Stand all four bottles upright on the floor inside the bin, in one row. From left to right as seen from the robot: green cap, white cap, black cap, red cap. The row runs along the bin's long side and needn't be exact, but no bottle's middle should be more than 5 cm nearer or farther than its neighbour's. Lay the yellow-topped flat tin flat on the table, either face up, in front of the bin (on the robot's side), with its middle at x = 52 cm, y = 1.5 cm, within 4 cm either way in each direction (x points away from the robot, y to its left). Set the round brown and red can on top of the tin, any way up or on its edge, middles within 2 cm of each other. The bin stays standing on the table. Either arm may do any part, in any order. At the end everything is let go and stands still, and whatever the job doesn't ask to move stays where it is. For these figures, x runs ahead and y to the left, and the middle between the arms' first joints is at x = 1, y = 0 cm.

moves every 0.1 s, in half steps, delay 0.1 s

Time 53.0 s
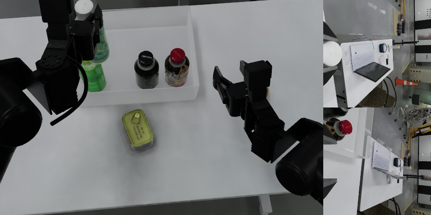C567 R542702361478537590597500524055e604663243 L467662373510537592599500489037e417667258

L543556518498508500490
L528570510498508500490
L520576503498508500490
L508580498498506502490
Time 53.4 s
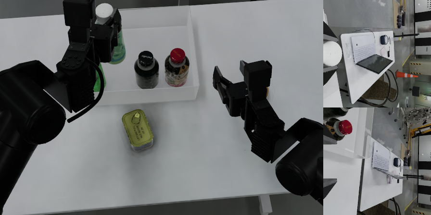C567 R542702361478537590597500524055e604663243 L474672377516537592599500483037e420668258

L504578496
L502574496
L504572496e495510488
L504564496e497506490
